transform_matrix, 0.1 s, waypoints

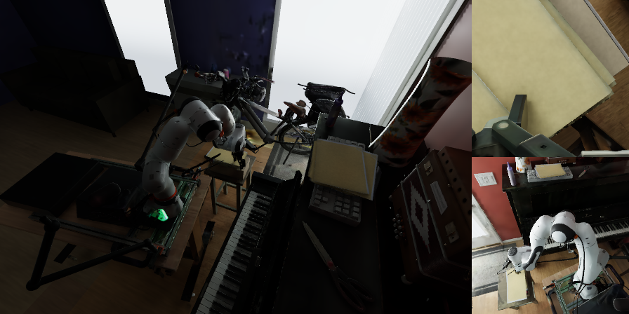R 441 -296 21, -1 -1 -100, -72 -69 1, 88. Camera -556 -518 1102, 69 17 -70, 23 -97 0
matrix: 0.691 -0.723 -0.005 0.441 -0.723 -0.691 -0.006 -0.296 0.001 0.008 -1.000 0.021; gripper: 0.088

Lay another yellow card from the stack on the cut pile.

matrix: 0.592 -0.805 -0.034 0.445 -0.806 -0.591 -0.032 -0.273 0.005 0.046 -0.999 0.047
